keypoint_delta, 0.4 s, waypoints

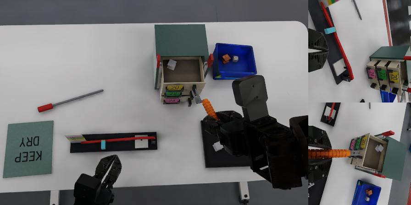R 171 646 229, -20 81 55, 94 1 33, 18. L -82 798 154, 28 54 79, 94 1 -34, 0. Camera 858, 3 92 38, 100 -4 0

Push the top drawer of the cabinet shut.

R628581421484501480444501479 L619444596502513488503513489
